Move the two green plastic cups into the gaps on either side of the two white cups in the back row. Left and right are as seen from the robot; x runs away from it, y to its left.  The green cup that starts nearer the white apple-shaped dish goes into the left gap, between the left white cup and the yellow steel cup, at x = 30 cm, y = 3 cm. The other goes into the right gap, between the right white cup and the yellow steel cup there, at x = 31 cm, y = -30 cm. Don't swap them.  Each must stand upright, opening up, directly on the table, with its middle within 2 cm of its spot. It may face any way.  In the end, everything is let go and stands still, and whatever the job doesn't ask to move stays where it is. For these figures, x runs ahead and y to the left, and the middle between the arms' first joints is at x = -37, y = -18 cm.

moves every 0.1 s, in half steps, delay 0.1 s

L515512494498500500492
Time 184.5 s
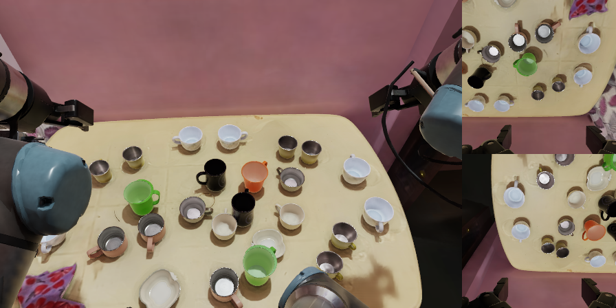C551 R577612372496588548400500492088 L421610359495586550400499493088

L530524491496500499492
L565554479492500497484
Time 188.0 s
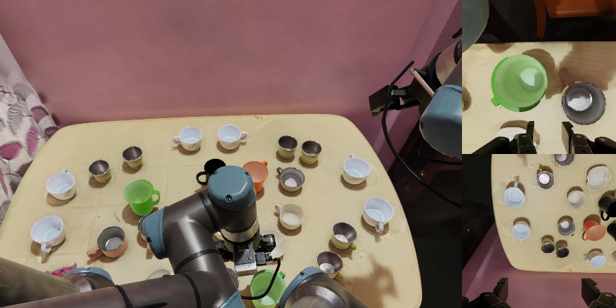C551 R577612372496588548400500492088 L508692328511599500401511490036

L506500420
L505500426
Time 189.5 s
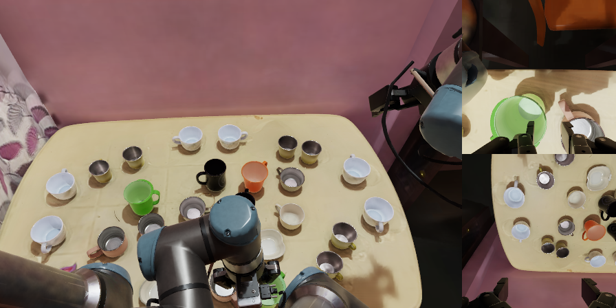C551 R577612372496588548400500492088 L509692316511599501401511490036

L504528501
L504526501
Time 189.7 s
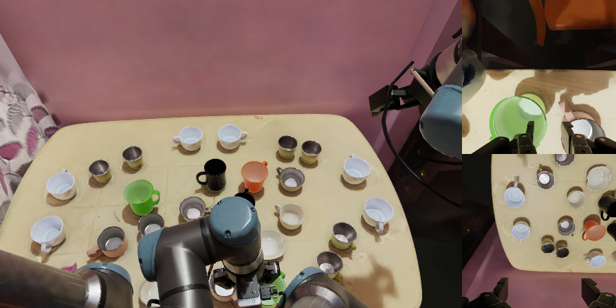C551 R577612372496588548400500492088 L509694316511599501401511490036

L504524501
L504522501
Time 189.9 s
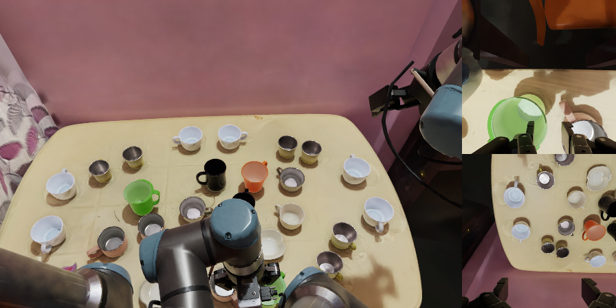C551 R577612372496588548400500492088 L509695316511599501401511490036

L504520501
L504518501
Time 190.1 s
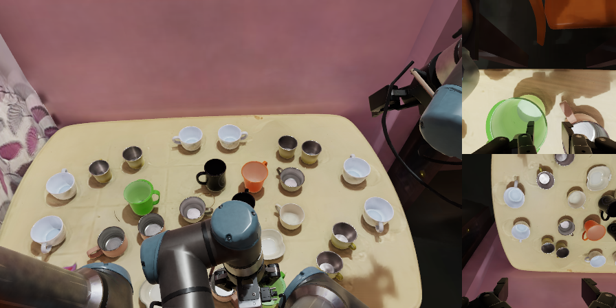C551 R577612372496588548400500492088 L509696316511599501401511490036

L504518501
L504518501
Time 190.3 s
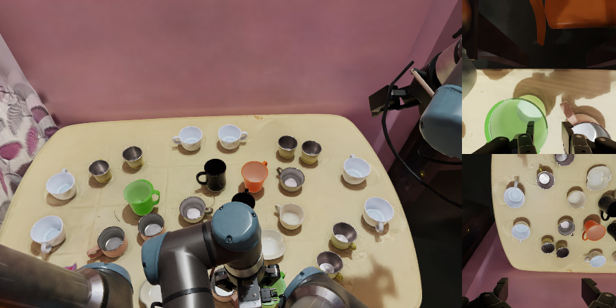C551 R577612372496588548400500492088 L509697316511599501401511490036

L504518501
L504522501
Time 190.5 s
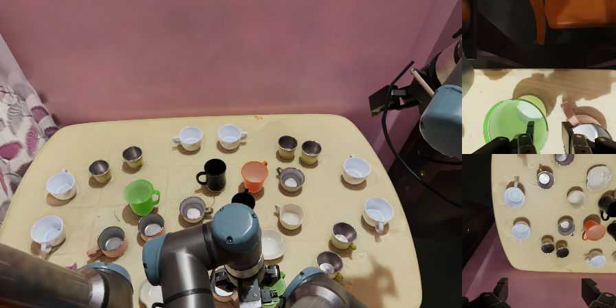C551 R577612372496588548400500492088 L510698316511599501401511490036

L504526501
L504528501
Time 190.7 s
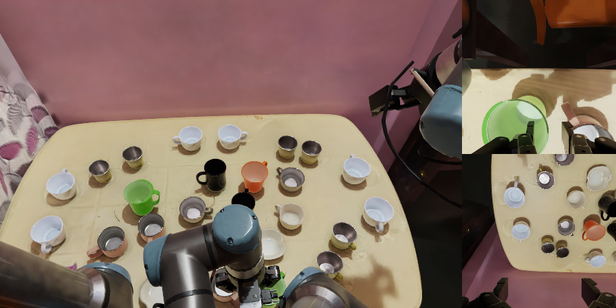C551 R577612372496588548400500492088 L510700316511599501401511490036

L504528501
L502522500500500500464
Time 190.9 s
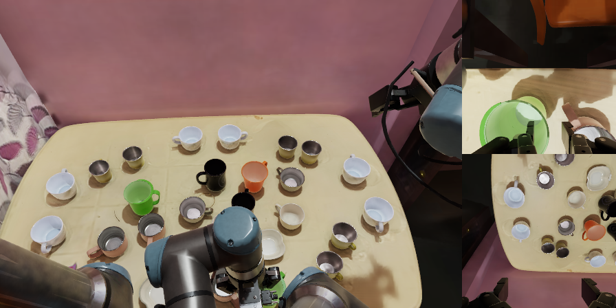C551 R577612372496588548400500492088 L510701316511599501401511490036

L502514500500500500464
L502508500500500500464
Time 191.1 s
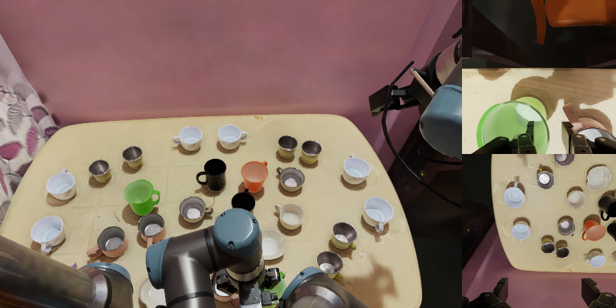C551 R577612372496588548400500492088 L510702316511599501401511490036

L502504500
L502502500500500500474
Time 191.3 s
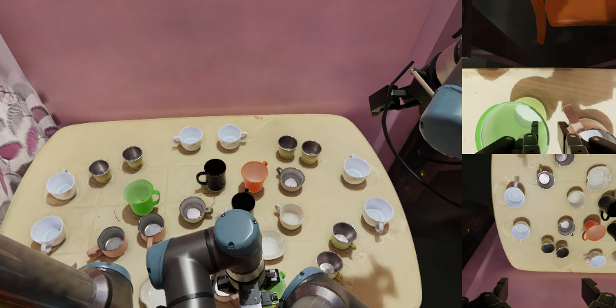C551 R577612372496588548400500492088 L510703316511599501401511490011

L500502500500500500490
L500502500500500500495
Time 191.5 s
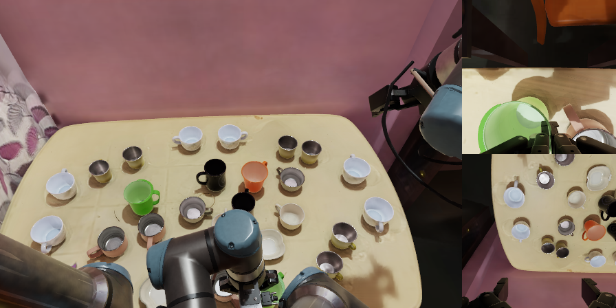C551 R577612372496588548400500492088 L510703316511599501401511490005

L500502500500500500495
L500502500500500500495
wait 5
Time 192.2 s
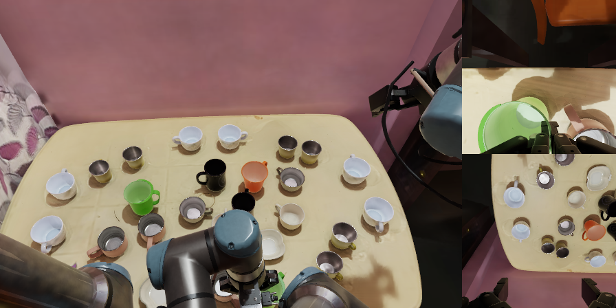C551 R577612372496588548400500492088 L510703316512599501401512490005

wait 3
L498484500
L498464500
L494426513
L493390527
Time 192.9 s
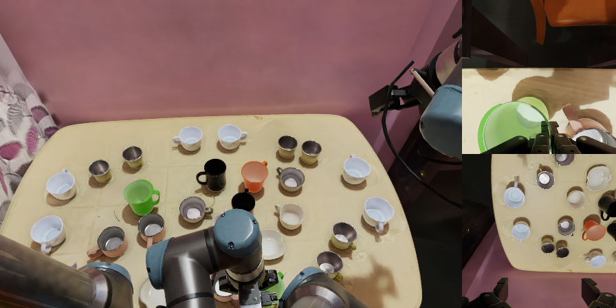C551 R577612372496588548400500492088 L510701316511599501401511490005

L485370554
L475358575
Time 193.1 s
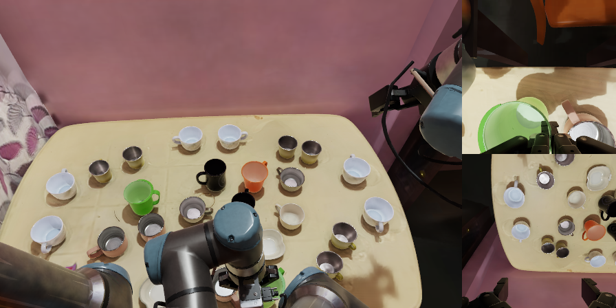C551 R577612372496588548400500492088 L510694318511599501401511491005

L472370578
L473386577
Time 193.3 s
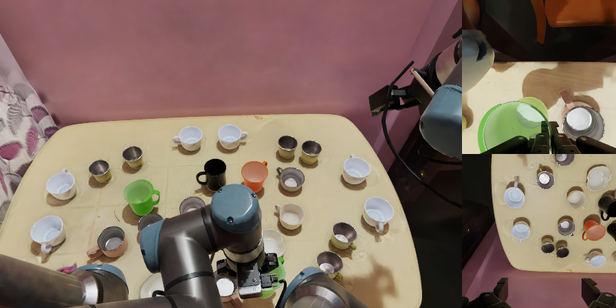C551 R577612372496588548400500492088 L508686322511599501401511490005

L478414559
L484438544
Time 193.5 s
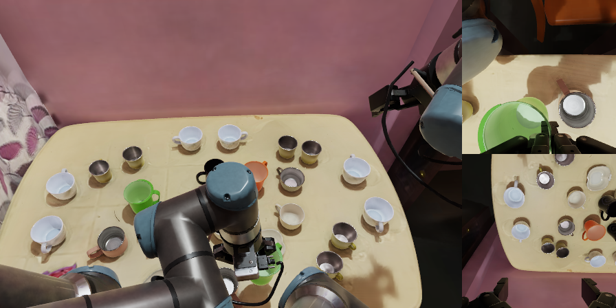C551 R577612372496588548400500492088 L506679327511599501401511490005

L489460529
L495476517
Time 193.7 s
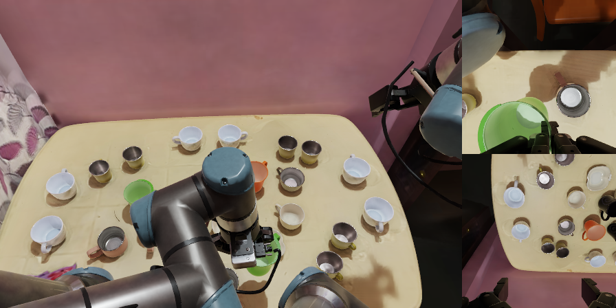C551 R577612372496588548400500492088 L505676330511599501401511490005

L496486510
L499492504
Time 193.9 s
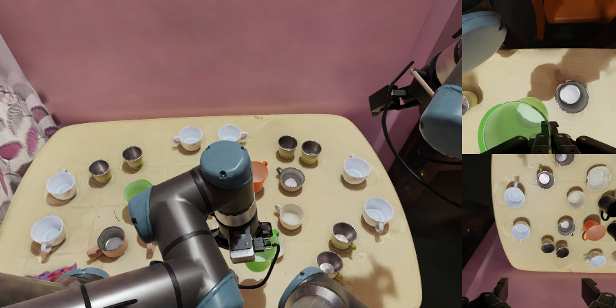C551 R577612372496588548400500492088 L505675330511599501401511490005

L500496502
hold
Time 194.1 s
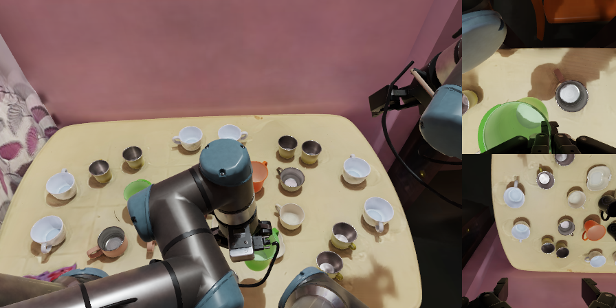C551 R577612372496588548400500492088 L505675330511599501401511490005

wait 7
L489500516500504500495
L479500531
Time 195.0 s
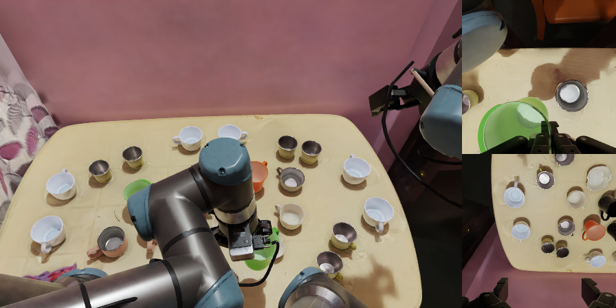C551 R577612372496588548400500492088 L505674331512599501401512491005

L454500567500512500495
L435500596500516500495
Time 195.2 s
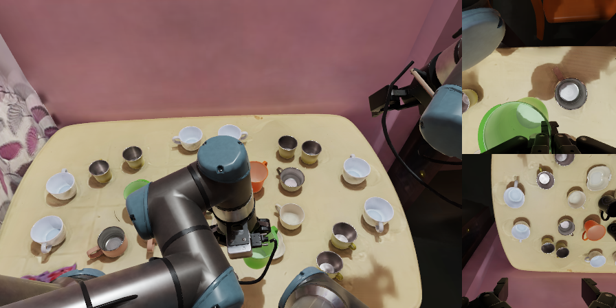C551 R577612372496588548400500492088 L504674333511599500401511492005

L413500629500524500495
L397498653500528500495
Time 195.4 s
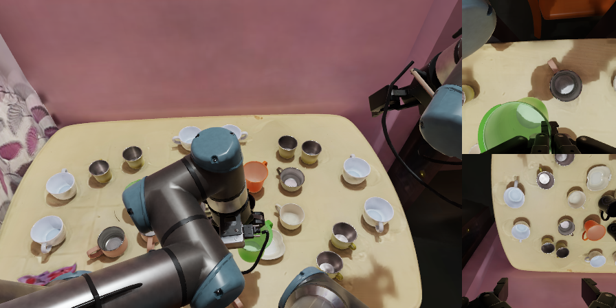C551 R577612372496588548400500492088 L499674339511599500401511496005

L384498669500534500495
L378500678500538500495
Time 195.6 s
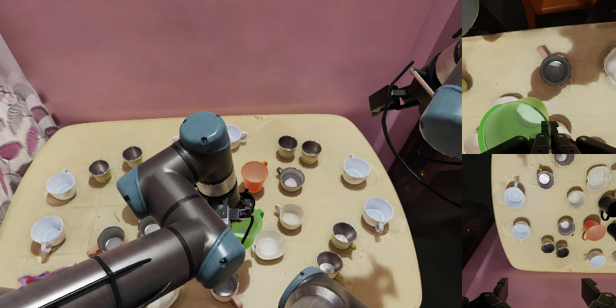C551 R577612372496588548400500492088 L493674348511599499401511502005

L374500681500544500495
L371502683500546500495
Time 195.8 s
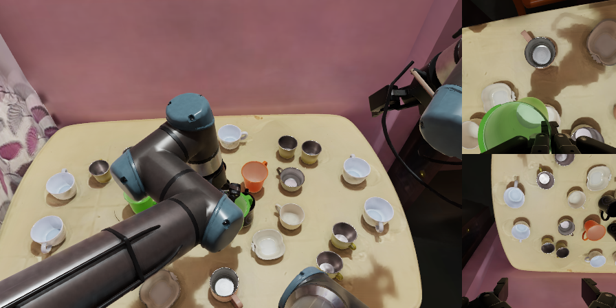C551 R577612372496588548400500492088 L486674359511599498401511510005

L369502683500550500495
L369502683500550500495
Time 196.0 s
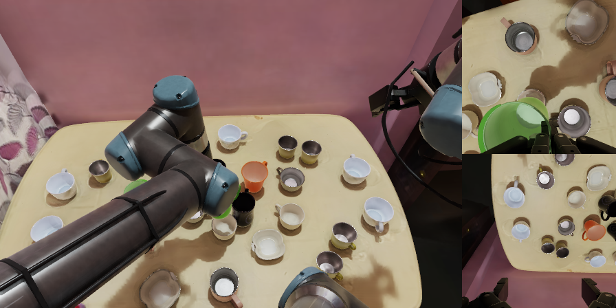C551 R577612372496588548400500492088 L479674370511599497403511520005

L369502683500550500495
L369502683500550500495
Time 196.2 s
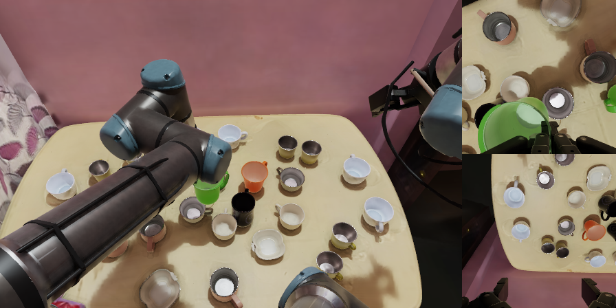C551 R577612372496588548400500492088 L469673384511599496406511533005

L369502683500548500495
L369502683500546500495
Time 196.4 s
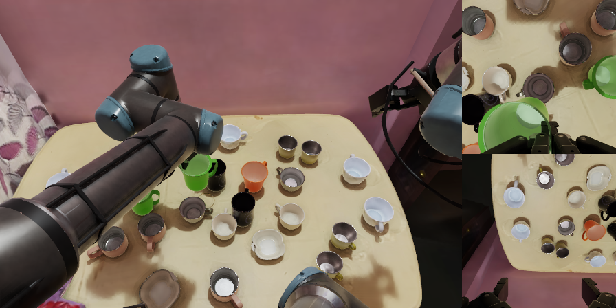C551 R577612372496588548400500492088 L463673392510599495409511540005

L369502683500540500495
L369502683500536500495
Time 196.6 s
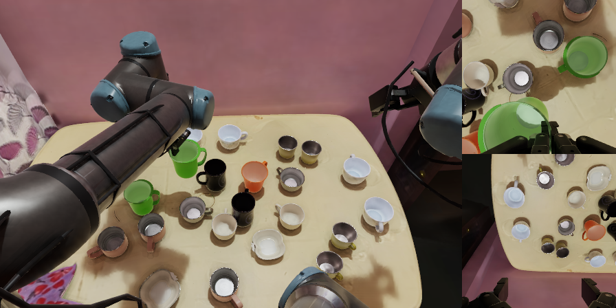C551 R577612372496588548400500492088 L454673406510599494414512550005

L372510679500530500495
L375516675500526500495
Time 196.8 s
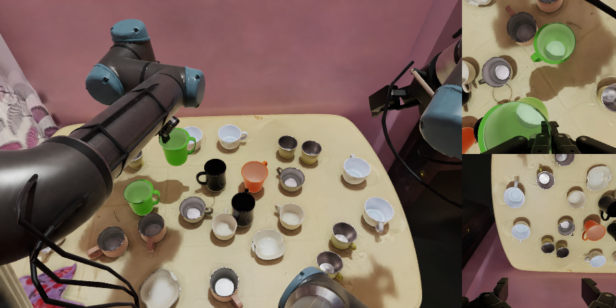C551 R577612372496588548400500492088 L447673417510599494418512555005

L391544654498518500495
L404572634498512500495
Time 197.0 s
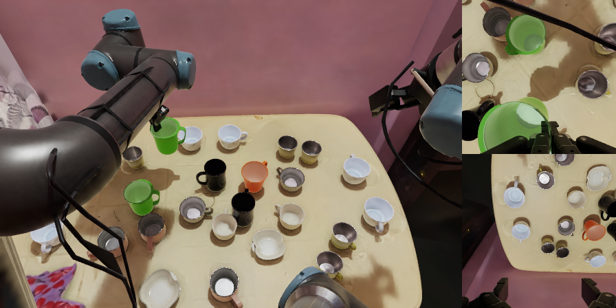C551 R577612372496588548400500492088 L441674425510599493420512558005

L431604598498506500495
L450630567
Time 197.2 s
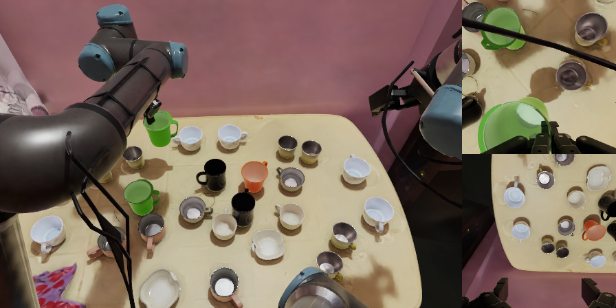C551 R577612372496588548400500492088 L435680434510599492421512560005

L471632540
L484626522
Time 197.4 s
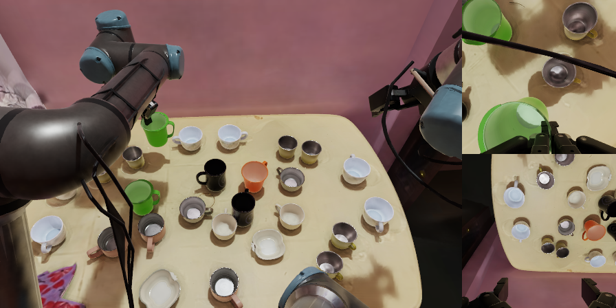C551 R577612372496588548400500492088 L433688437510599492421512560005

L492608509
L495590503
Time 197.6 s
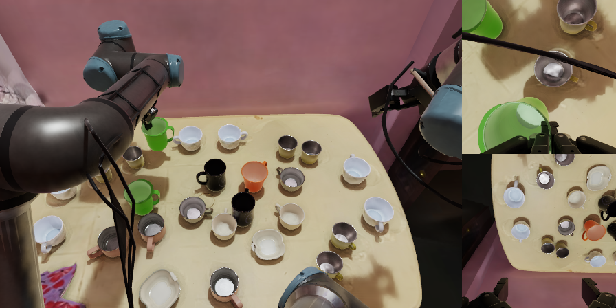C551 R577612372496588548400500492088 L432693438510599492421512560005

L498570500
L498554500
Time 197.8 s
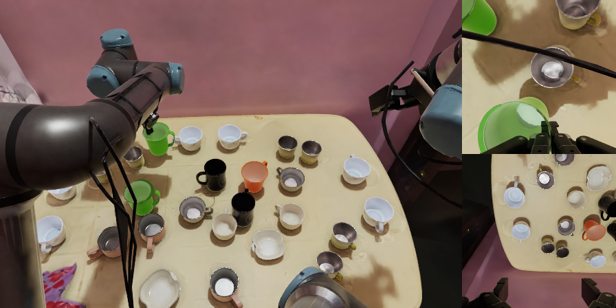C551 R577612372496588548400500492088 L432698438510599492421512561005

L498542498
L498532498
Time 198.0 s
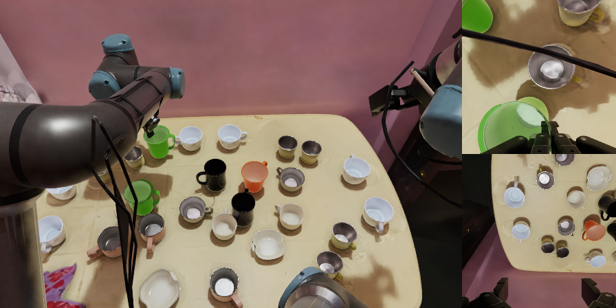C551 R577612372496588548400500492088 L432701438510599492421512561005

L498522498
L498516498
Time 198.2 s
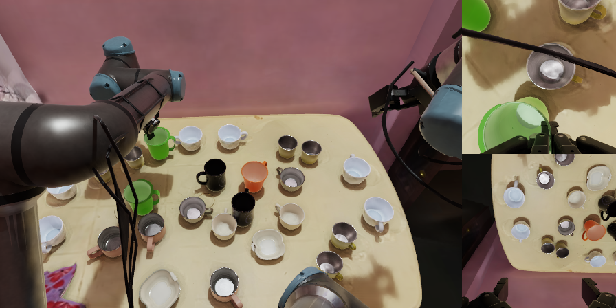C551 R577612372496588548400500492088 L432702438510599492421512561005

L498510498
L498508498
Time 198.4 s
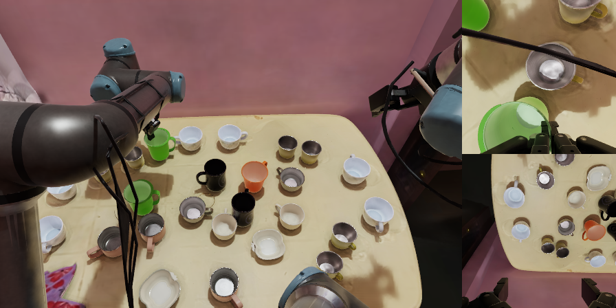C551 R577612372496588548400500492088 L432703438510599492421512560005

L500506498
L500504500
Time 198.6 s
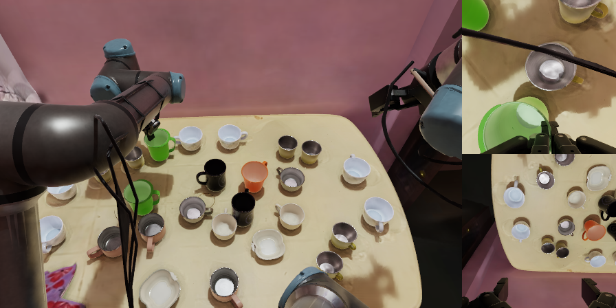C551 R577612372496588548400500492088 L432703438510599492421512561005

hold
hold
L500502500500500500519
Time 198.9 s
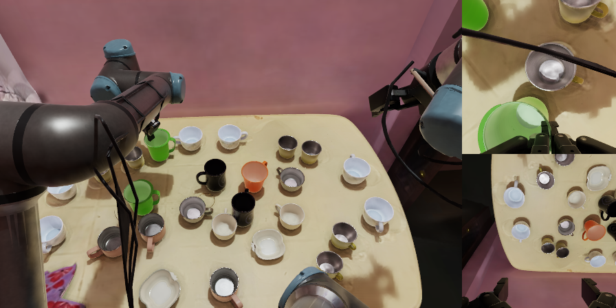C551 R577612372496588548400500492088 L432703438510599492421512561005

L500502500500500500519
L500502500500500500519
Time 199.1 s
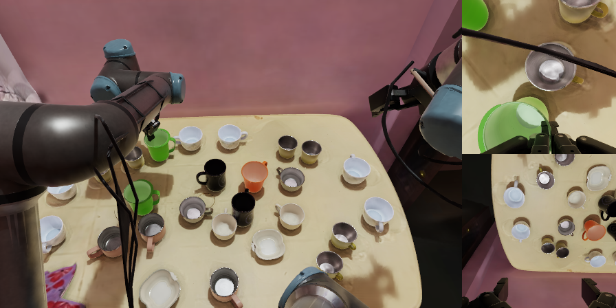C551 R577612372496588548400500492088 L432703438510599492421512561008

L500502500500500500519
L500500498500500500513
